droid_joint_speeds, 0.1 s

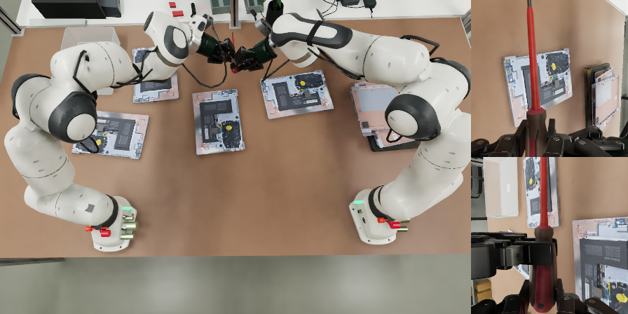R joints 27 22 11 -104 63 140 -9, 514 10 290, -1 77 -64, 1 -64 -77, 30. L joints -18 24 -21 -103 -57 146 8, 557 14 286, 2 -77 -64, 1 -64 77, 25. Camera -151 20 1221, 31 0 -95, -3 -100 -1

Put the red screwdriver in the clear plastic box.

[0.00, 0.00, 0.00, 0.00, 0.00, 0.00, 0.00, 0.93, 0.00, 0.00, 0.00, 0.00, 0.00, 0.00, 0.00, 1.00]
